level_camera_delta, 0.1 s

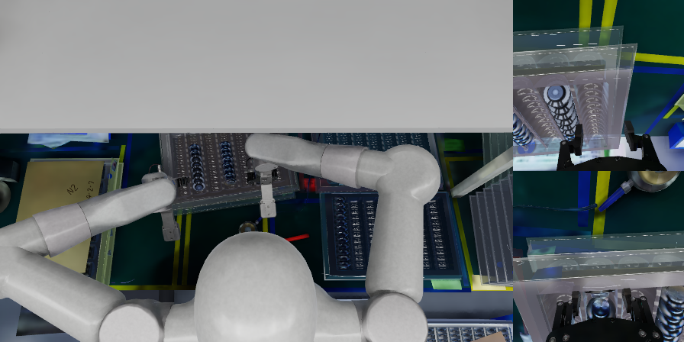R 7 1147 374, -1 100 2, -99 0 -16, 52. L -255 1096 357, -6 91 40, -99 0 -14, 52. Camera 1222, -1 94 33, 100 1 0

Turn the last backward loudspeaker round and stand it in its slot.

R501502500499500500472 L500500500500500500501
